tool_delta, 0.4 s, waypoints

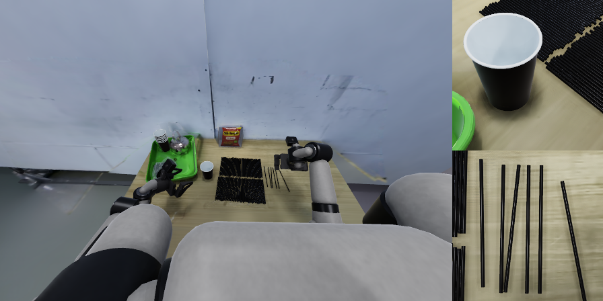R 280 533 420, 2 88 47, 100 0 -5, 89. L -184 554 367, 66 43 61, 68 0 -73, 89. Base. Camera 699, 0 72 69, 100 0 0

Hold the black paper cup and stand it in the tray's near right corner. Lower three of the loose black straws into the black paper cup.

R500500500500500500500 L500500500500500500500 B520497500
